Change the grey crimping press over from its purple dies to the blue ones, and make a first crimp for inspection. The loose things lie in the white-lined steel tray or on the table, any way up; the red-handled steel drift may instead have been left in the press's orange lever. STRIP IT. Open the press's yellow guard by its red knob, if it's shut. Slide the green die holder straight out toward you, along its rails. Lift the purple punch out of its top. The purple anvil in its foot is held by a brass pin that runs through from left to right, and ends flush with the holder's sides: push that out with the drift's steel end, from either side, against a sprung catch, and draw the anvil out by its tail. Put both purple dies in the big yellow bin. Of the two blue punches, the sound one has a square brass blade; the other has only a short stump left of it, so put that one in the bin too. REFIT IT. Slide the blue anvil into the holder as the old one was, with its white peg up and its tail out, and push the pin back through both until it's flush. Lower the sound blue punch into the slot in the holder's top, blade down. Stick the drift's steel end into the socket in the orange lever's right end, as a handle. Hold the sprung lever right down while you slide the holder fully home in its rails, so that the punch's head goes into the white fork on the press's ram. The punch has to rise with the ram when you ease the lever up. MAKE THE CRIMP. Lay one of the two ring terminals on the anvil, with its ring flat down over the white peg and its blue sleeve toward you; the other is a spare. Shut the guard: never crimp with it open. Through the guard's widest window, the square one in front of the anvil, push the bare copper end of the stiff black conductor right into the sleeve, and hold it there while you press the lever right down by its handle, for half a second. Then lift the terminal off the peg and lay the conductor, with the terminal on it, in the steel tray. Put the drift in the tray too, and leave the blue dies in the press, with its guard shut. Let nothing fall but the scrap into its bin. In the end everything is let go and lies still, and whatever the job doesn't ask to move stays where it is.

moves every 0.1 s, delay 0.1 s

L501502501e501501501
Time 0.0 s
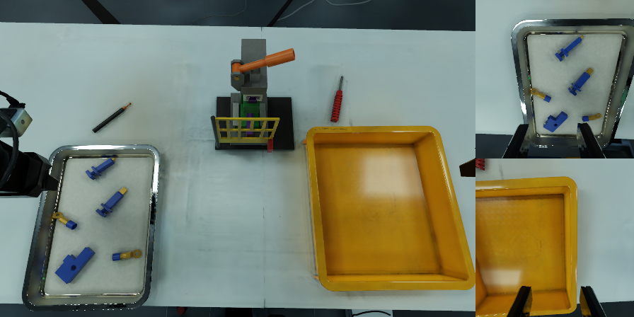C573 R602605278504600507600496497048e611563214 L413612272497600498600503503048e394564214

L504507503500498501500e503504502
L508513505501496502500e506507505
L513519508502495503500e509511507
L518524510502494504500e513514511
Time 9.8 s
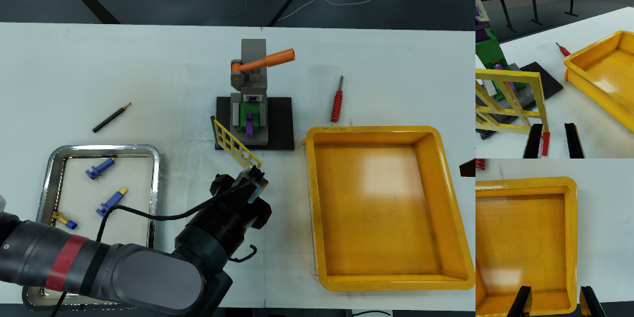C573 R602605278504600507600496497048e611563214 L511629279552542574581501442021e421576247

L510498494504489497500
L512496495506486496500
L510498494503490497500
L509499500502489498500
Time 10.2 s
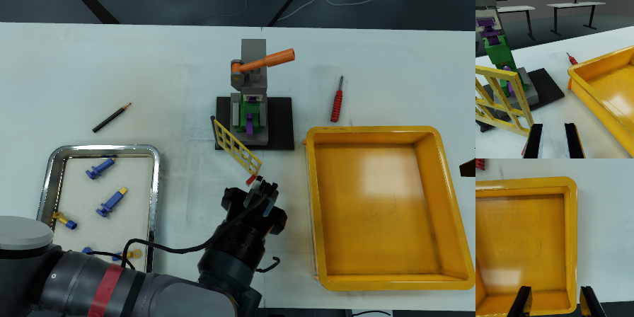C573 R602605278504600507600496497048e611563214 L515627276541534585590501456021e431583238

L508498508504484498500
L509497505503489498500
L506498506503489499500
L505498510504484499500
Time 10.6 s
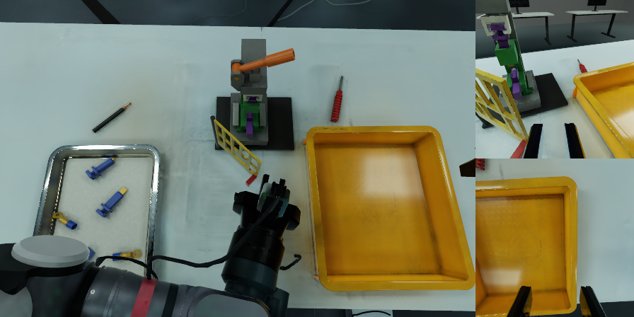C573 R602605278504600507600496497048e611563214 L517627279526529592596501473021e442587233

L507497505502488498500
L499499505501493499500
L490500508501493500500
L492500507500495500500
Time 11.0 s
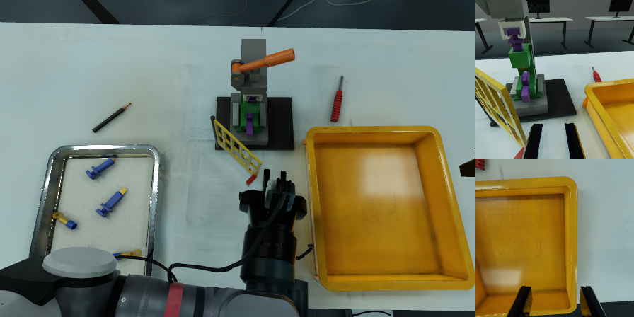C573 R602605278504600507600496497048e611563214 L517626282512526596599500488021e450588230

L493500499
L490500493
L489501493
L490501493500502500500
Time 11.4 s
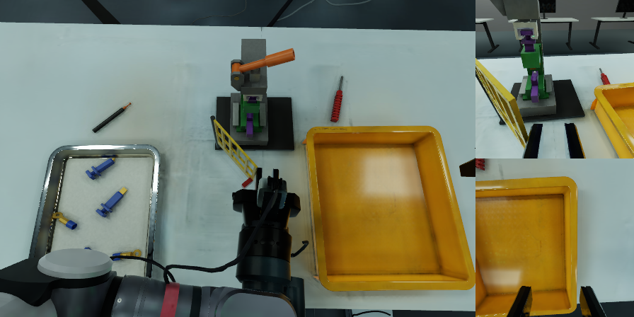C573 R602605278504600507600496497048e611563214 L514626282509526596600500491021e448588229

L489500491500503500500e483501492
L491501492e485501491
L490502493500502500500
L488500493
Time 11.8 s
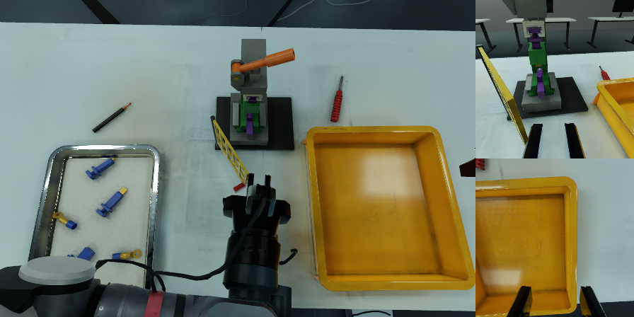C573 R602605278504600507600496497048e611563214 L510626279512526596599500488021e443588227

L489501493500502500500
L490500493499502500500
L489500493499503500500
L490501494
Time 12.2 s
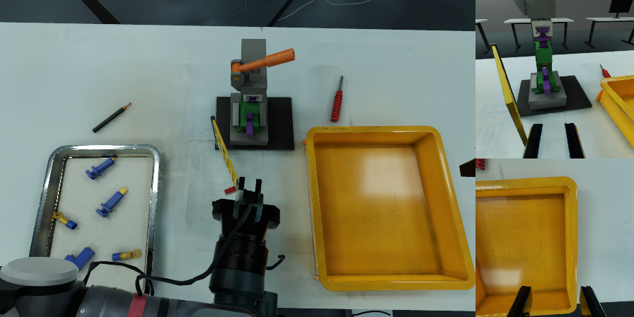C573 R602605278504600507600496497048e611563214 L505626277514526596599500485021e437587227

L489501495500502500500
L488500495500503500500
L489501495
L489501496500502500500
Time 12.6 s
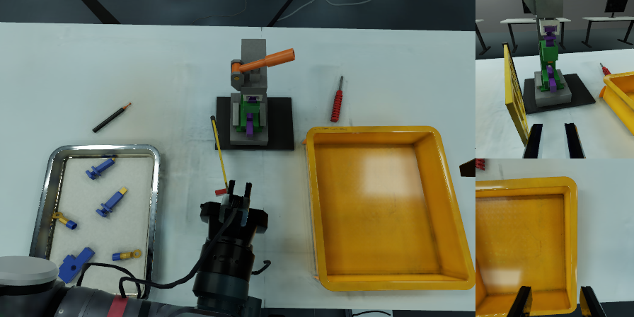C573 R602605278504600507600496497048e611563214 L501626276517526595598500482021e431586228

L488500496500503500500
L489500497
L489500497500502500500
L488500498500503500500
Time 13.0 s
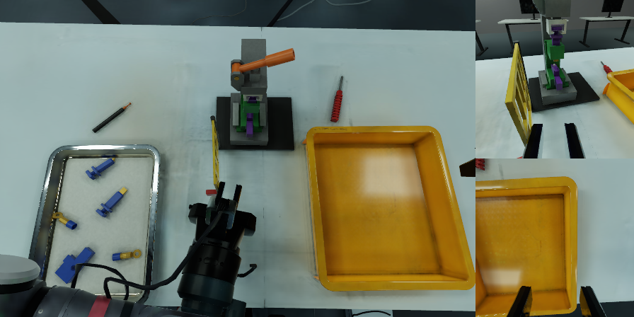C573 R602605278504600507600496497048e611563214 L496626275520526595598500480021e426585228

L489501498
L489500499500502500500
L488500500500503499500
L489500501
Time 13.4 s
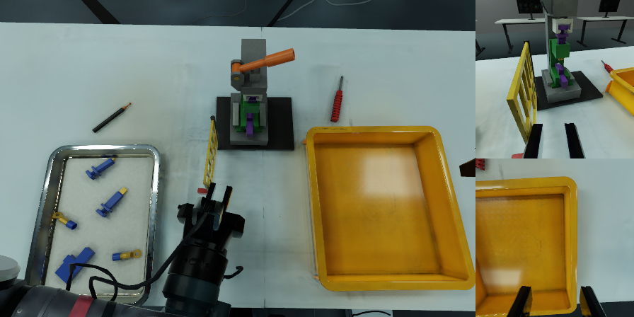C573 R602605278504600507600496497048e611563214 L491626274522526594597500477021e421582229

L490500501500503500500
L489499502500503500500
L489500502
L490500502500503500500
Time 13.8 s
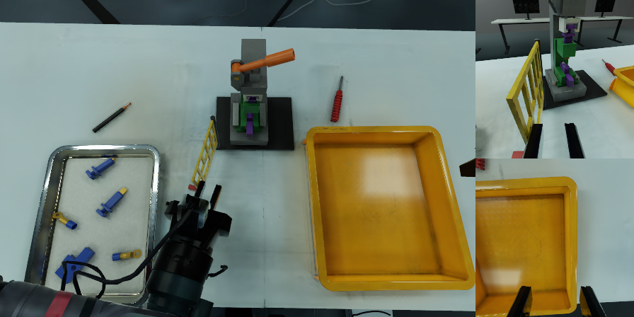C573 R602605278504600507600496497048e611563214 L486626275525526593597500474021e415580231

L489500503500504500500
L489500504
L490499504500502500500
L489499505500503500500
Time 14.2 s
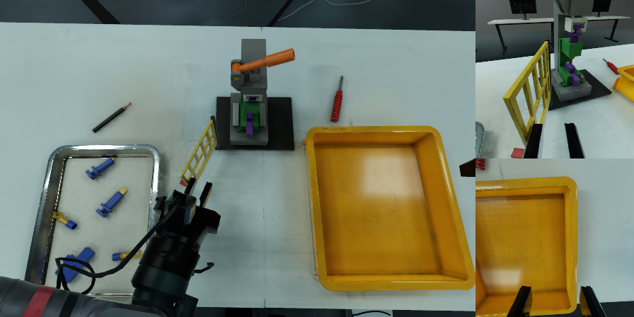C573 R602605278504600507600496497048e611563214 L482626276528526592596500471021e411576232

L490500505
L491500505500503500500
L491500506500503500500
L490499506
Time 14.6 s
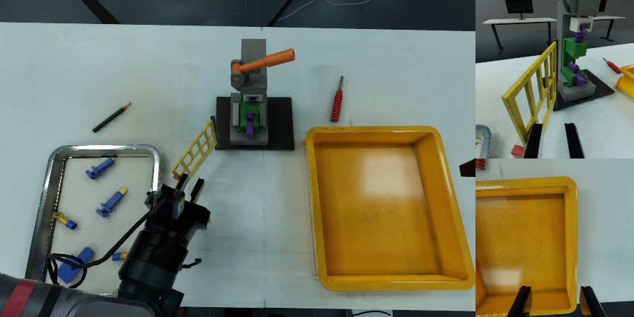C573 R602605278504600507600496497048e611563214 L478626279531526591595500468021e407573234

L493499505500502500500
L494500506500503500500
L493500506
L494500505500502500500
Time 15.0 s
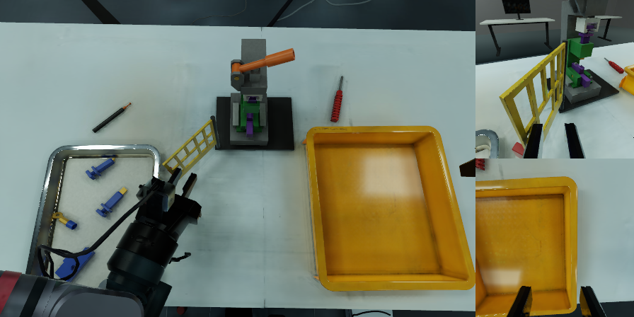C573 R602605278504600507600496497048e611563214 L474626281534526591594500465021e404570236

L495500505
L496500505500502500500
L496500504
L496500504
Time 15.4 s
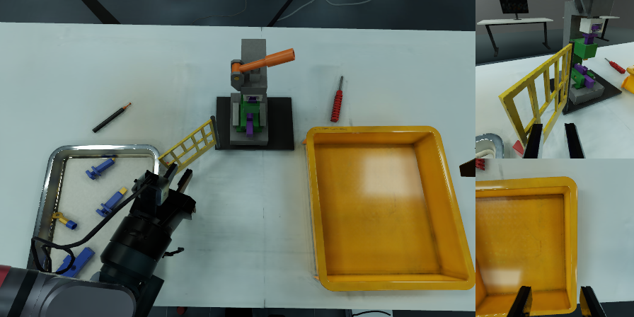C573 R602605278504600507600496497048e611563214 L472626283535526590593500463021e402568238

L497500504500502500500
L497500504
L497500503
L498501502
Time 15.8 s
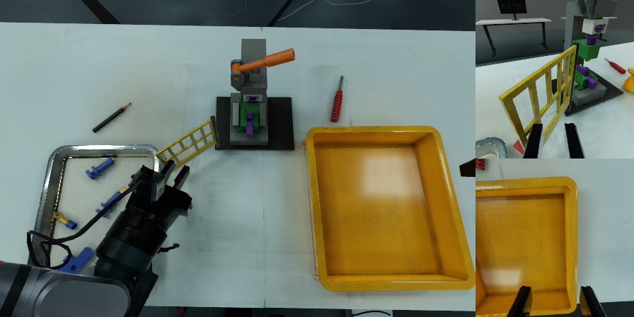C573 R602605278504600507600496497048e611563214 L471626285537526589592500462021e401566239

L498501502
L498501502500501500500
L498500503
L498500503
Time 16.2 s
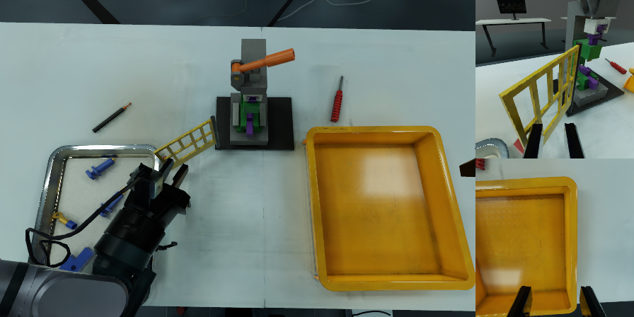C573 R602605278504600507600496497048e611563214 L470626286537526589592499461021e401566239

L499500502500501501500
L499500502
L498501502
L499501502
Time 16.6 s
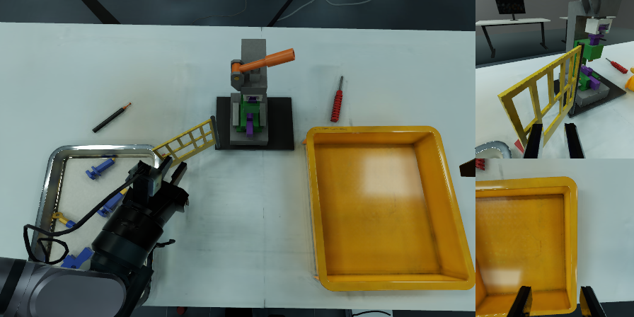C573 R602605278504600507600496497048e611563214 L470626287538526589592500461021e400565240

L499500502500501500500
L498500502
L498500502
L499501502
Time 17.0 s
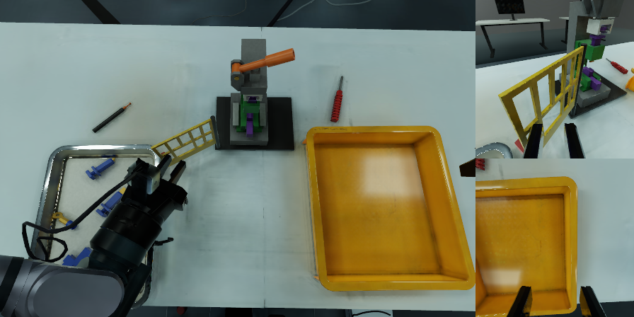C573 R602605278504600507600496497048e611563214 L469626287539526589592500460021e400564240

hold
L499500500500501500524
L499500499500501500524
L499500499500501500514
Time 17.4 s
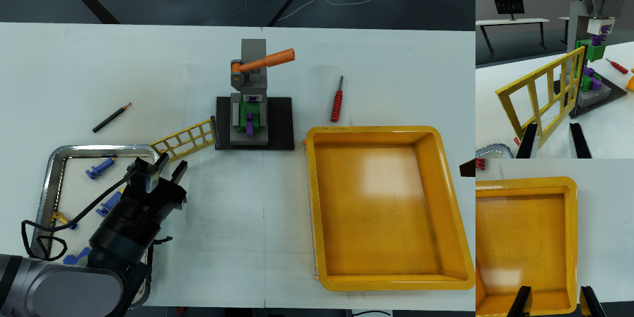C573 R602605278504600507600496497048e611563214 L469626288539526588592500460037e399564240

hold
hold
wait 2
L504501501500497500500e505505500
L513503504499490499500e517518500
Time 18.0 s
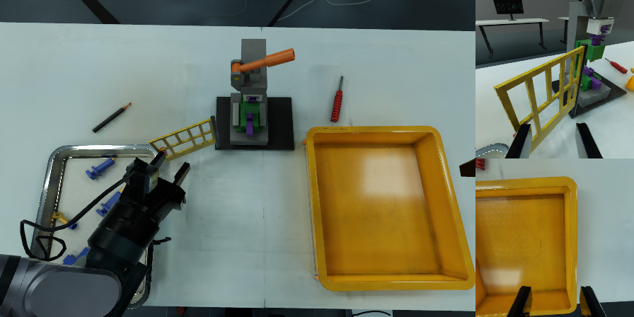C573 R602605278504600507600496497048e611563214 L468626288539526589592500460045e401565240

L524506503497483498500e532530499
L530509498494480499500e541534497
L529510492491483501500e541530495
L521507491493489501500e529519495
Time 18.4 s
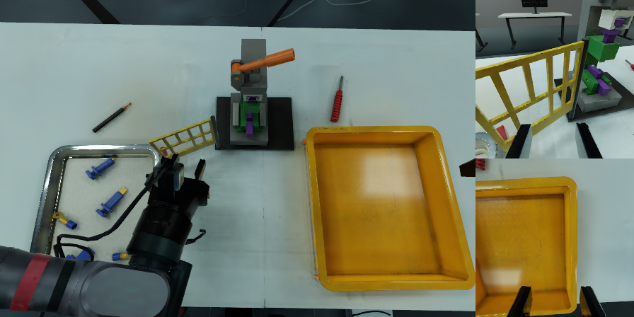C573 R602605278504600507600496497048e611563214 L477629288518531593598500482045e411574240

L509503495497495500500e513508497
L502501498
hold
hold
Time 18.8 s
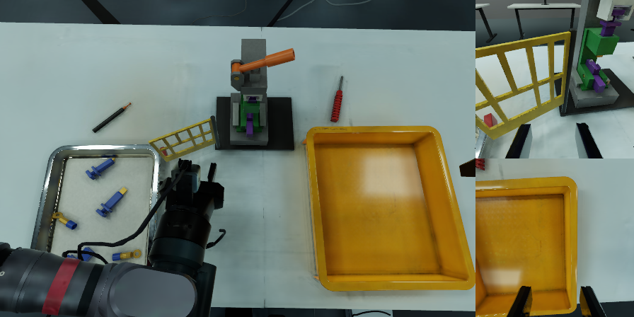C573 R602605278504600507600496497048e611563214 L481630287511535593599499488045e418578239

hold
L504502505499498500500e506502502
L518505517497496501500e521507508
L536506529494494502500e539510515
L551505534491494501500e551509519
L556502530489494499500e555506518
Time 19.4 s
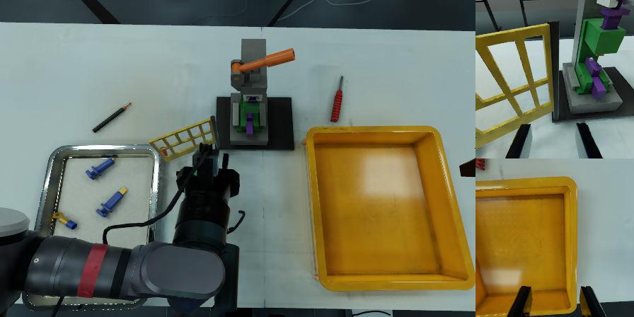C573 R602605278504600507600496497048e611563214 L489633294504543590600502495045e428581242

L551499521489496498500e548502514
L536498511492498498500e532499509
L516498504497499499500e514499504
L504499502
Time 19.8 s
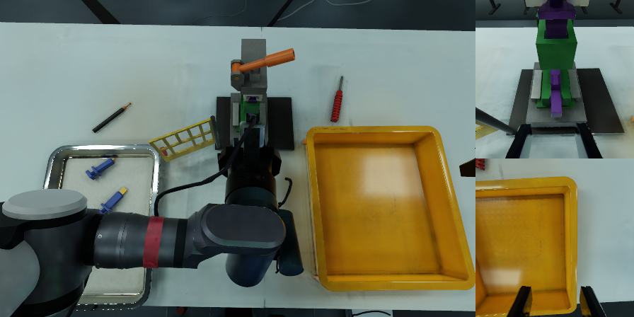C573 R602605278504600507600496497048e611563214 L506633301500554584600500500045e444582247

hold
hold
hold
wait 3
L500504504500500500485
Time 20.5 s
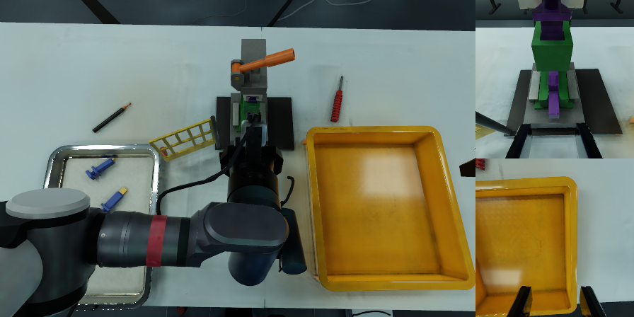C573 R602605278504600507600496497048e611563214 L507633301500554584600500500045e445582248

L500509508500500500485
L500507506500500500491
L500507506
L500509508
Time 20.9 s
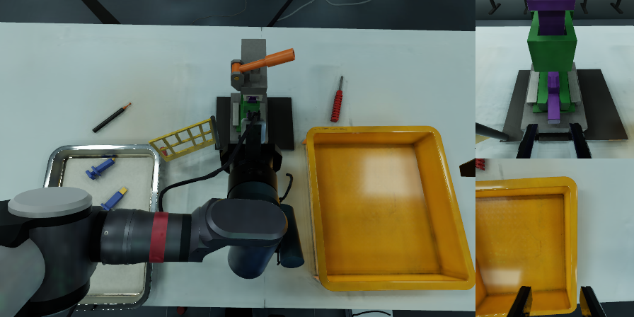C573 R602605278504600507600496497048e611563214 L507636303500554584600500500030e446582248

L499507506
L500505505
L501505507
L500504509
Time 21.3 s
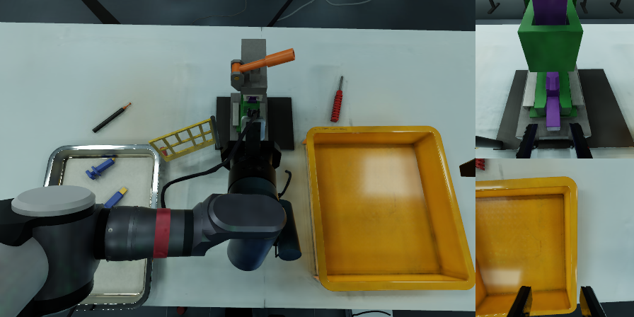C573 R602605278504600507600496497048e611563214 L507639306500554584600500500030e447581248

L500503508
L500502505499500500469
L500501502499500500469e500497505
L500500500500500500483
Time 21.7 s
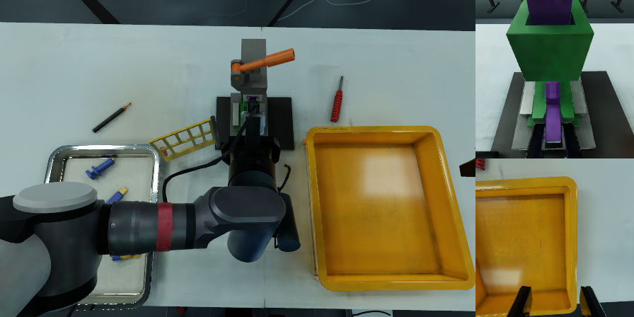C573 R602605278504600507600496497048e611563214 L507640309500555584600500500015e447581249

L500500500500501500487
L500500500500501500487
L499500500500500501487
L499500495
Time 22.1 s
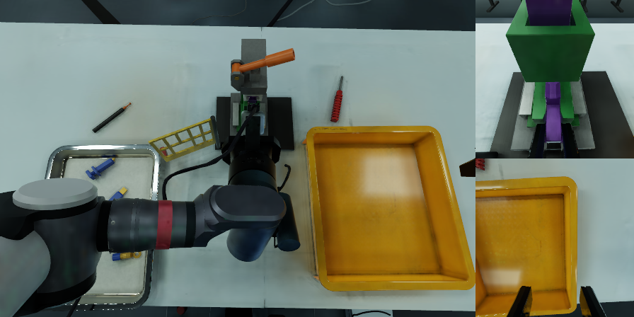C573 R602605278504600507600496497048e611563214 L507640309500555584600500500014e447580250

L500500490
L501501487
L501501486
L501501486
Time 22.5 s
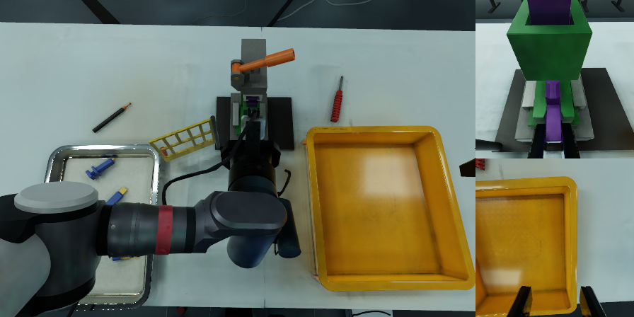C573 R602605278504600507600496497048e611563214 L506640306500555584600501500014e447581249

L501500486
L501500486
L501501486
L501501491
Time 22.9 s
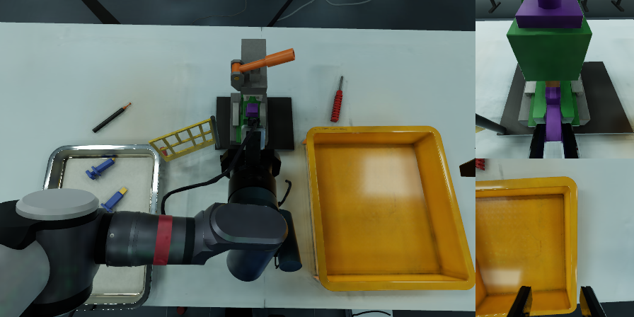C573 R602605278504600507600496497048e611563214 L506640301500555584600501500014e447582247

L501501495
L500500498500500499531
L500500498500500499531
L500500499500500500524
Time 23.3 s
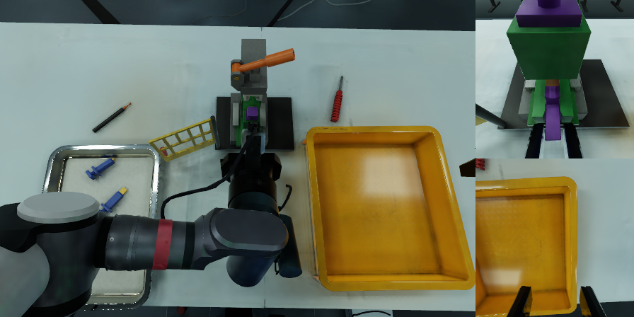C573 R602605278504600507600496497048e611563214 L507640299500554584600500500028e447582247

L499501499500500500506
hold
hold
hold
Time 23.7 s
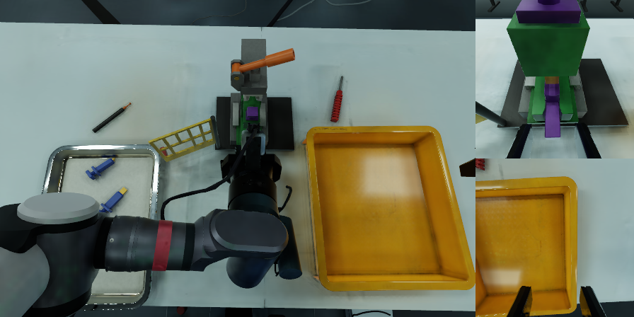C573 R602605278504600507600496497048e611563214 L507640299500555584600500500043e447582246

L500494502502500500500
L500488503505500500500
L500489502505500500500
L500489502504500500500
L500486503505500500500
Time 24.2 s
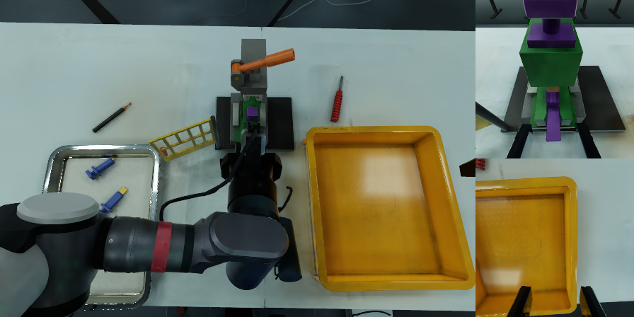C573 R602605278504600507600496497048e611563214 L507636299500550587600500500043e446582246

L501488503505501500500
L501489503505501500500
L500486503505500500500
L500489502504500500500
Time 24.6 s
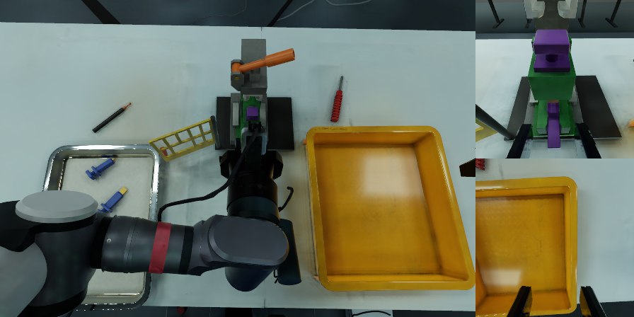C573 R602605278504600507600496497048e611563214 L507632300500544590600500500043e446582247

L501489503505500500500
L500486503506500500500
L501489503504500500500
L501489502504500500500
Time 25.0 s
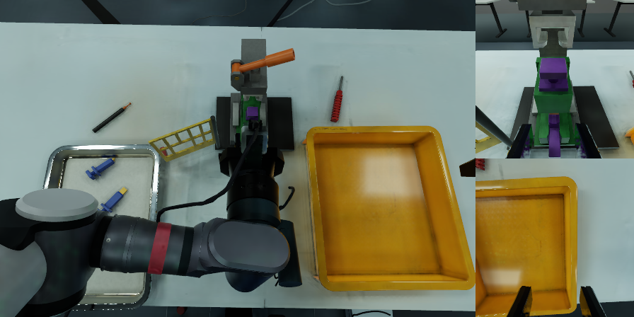C573 R602605278504600507600496497048e611563214 L507627301500538592600500500043e446582247

L500486503506500500500
L501488502505500500500
L501489503504500500500e498503494
L501486503505500500500e497503493
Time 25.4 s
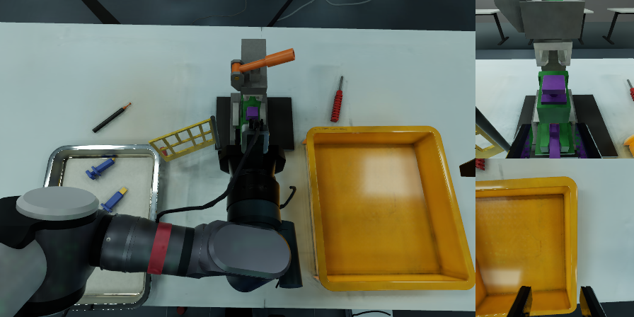C573 R602605278504600507600496497048e611563214 L507622302500532595600500500043e446582248

L500490501503500499500
L500489502504500500500
L499487504506500500500
L500490503505500500500
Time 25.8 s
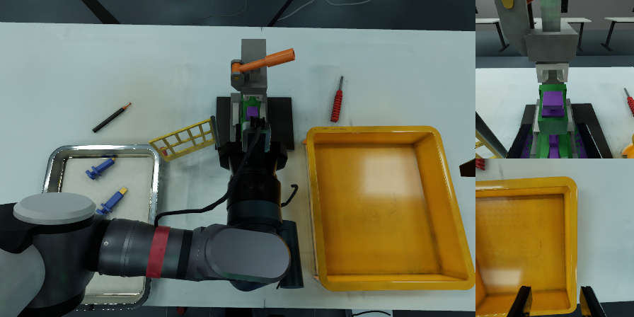C573 R602605278504600507600496497048e611563214 L507618303500526597600500500043e445583246

L500491505503500500500e499503494
L500490507503500500500e498503494
L499492508503499499500
L500493510
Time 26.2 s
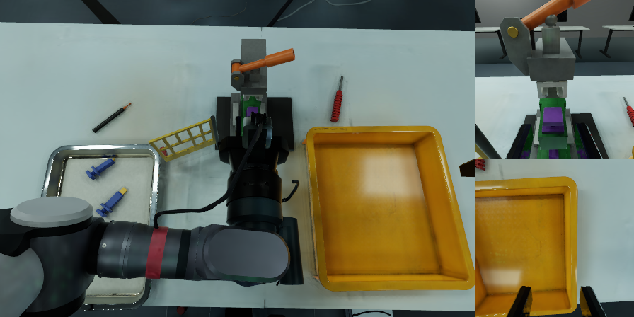C573 R602605278504600507600496497048e611563214 L507614305501521598600500499043e445583245

L500494511502500500500
L500494512
L499496508502500500460
L499498504501500500460
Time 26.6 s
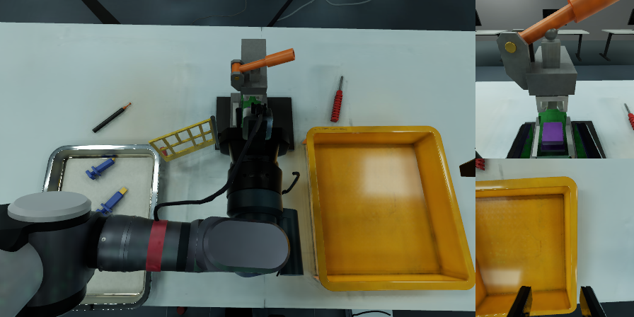C573 R602605278504600507600496497048e611563214 L507612308501518598600500499036e445582247

L500499501500500500470
L500499501500500500481
L500500501500500500481
L500500501500500500481
L500493501
L500487501
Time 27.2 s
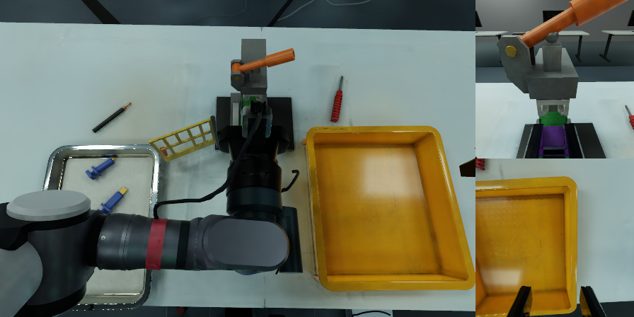C573 R602605278504600507600496497048e611563214 L507611309501518598600500499019e444582247

L500489501e498502495
L500490501e499503494
L500488499
L500490499
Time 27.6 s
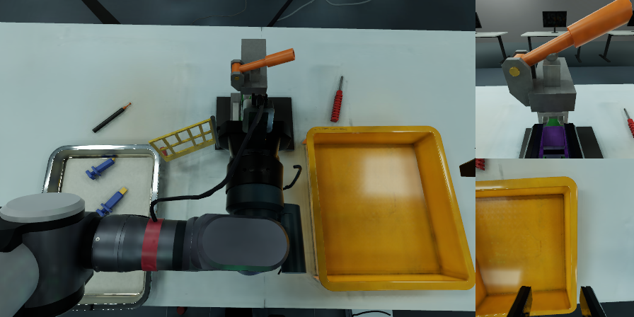C573 R602605278504600507600496497048e611563214 L507607309501518598600500499019e443582246

L500490500
L500487500
L500489501
L499490500e499503494
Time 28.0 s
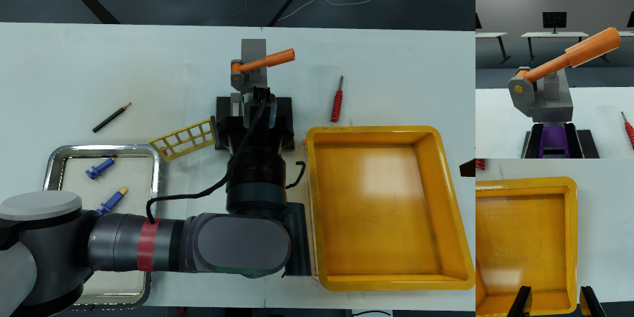C573 R602605278504600507600496497048e611563214 L507602309501518598600500499019e443582247

L499487500e499503493
L499491499
L500490499
L500488498
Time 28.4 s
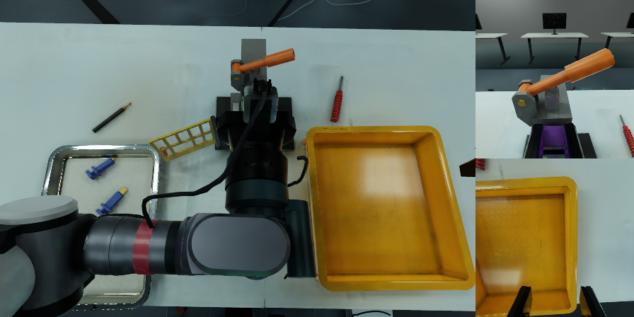C573 R602605278504600507600496497048e611563214 L507598309501518598600500499019e442583246

L499491499
L499490499e501503493
L499487498e501504492
L500491497
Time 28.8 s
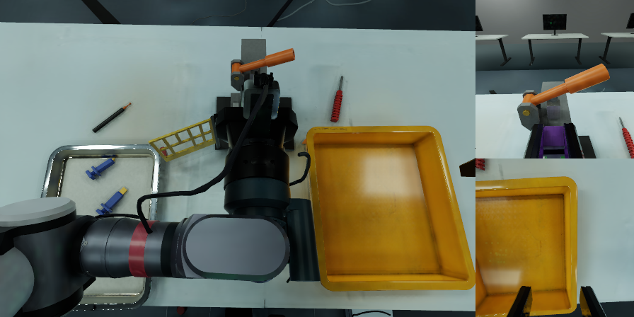C573 R602605278504600507600496497048e611563214 L507594308501518598600501499019e442583245

L501496499
hold
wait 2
L505501499500501501490e502500500
L518506497499507502490e503499502
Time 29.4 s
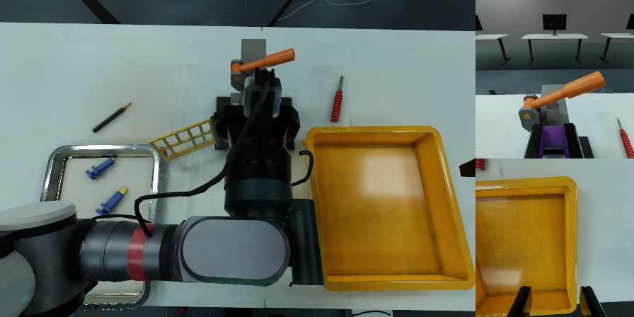C573 R602605278504600507600496497048e611563214 L507592308501518598600500499019e442583244

L538512492497516504490e504498506
L554518485495524505490e505496510
L564523477494530506490e507495512
L568527467494533507490e508494513
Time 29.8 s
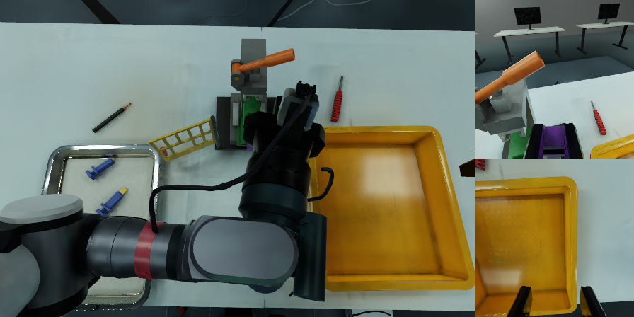C573 R602605278504600507600496497048e611563214 L524598303525524594596505473019e444582247

L568531457493535508490e511493514
L563533448493536508490e511492515
L554533443493535506490e510491515
L543532440493533506490e510491514
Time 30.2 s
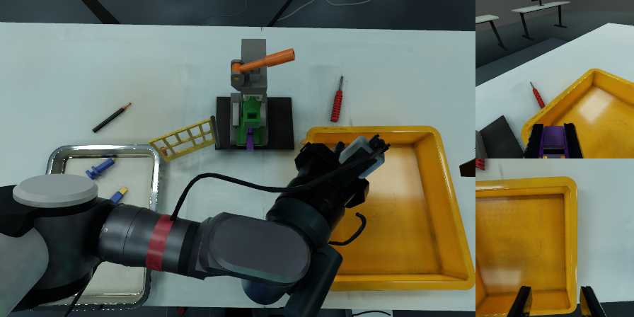C573 R602605278504600507600496497048e611563214 L551612284564538567570508429019e448579252

L531528443493530505490e509491513
L522524448493526504490e508492512
L513520458494521503490e507493510
L507514468496516502490e505495507
